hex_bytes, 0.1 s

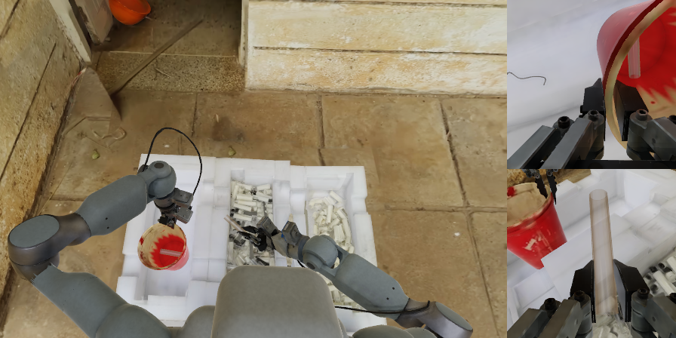R -10 1191 408, -75 53 40, 55 15 82, 17. L -249 1253 443, -2 99 -12, -31 -12 -94, 10. Camera 1503, 2 88 47, 100 -2 0

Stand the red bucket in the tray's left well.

8047FC80180480680DFFF8037F3869800800800FFF
